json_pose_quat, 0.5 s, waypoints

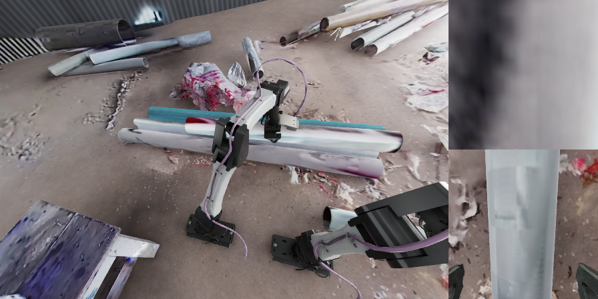R 129 -507 123, -1 -25 -97, -100 2 1, 90. L 437 -37 158, 11 -21 -97, -99 -1 -11, 86. Camera -80 1 733, 54 24 -81, 24 -96 -12
{"right": {"position": [0.129, -0.507, 0.123], "rotation": [0.094, 0.694, -0.709, 0.086], "gripper": 0.090}, "left": {"position": [0.437, -0.037, 0.158], "rotation": [0.035, 0.701, -0.703, 0.114], "gripper": 0.086}}

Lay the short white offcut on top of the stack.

{"right": {"position": [0.126, -0.505, 0.070], "rotation": [0.094, 0.694, -0.709, 0.085]}, "left": {"position": [0.435, -0.045, 0.125], "rotation": [0.005, 0.704, -0.702, 0.110], "gripper": 0.063}}
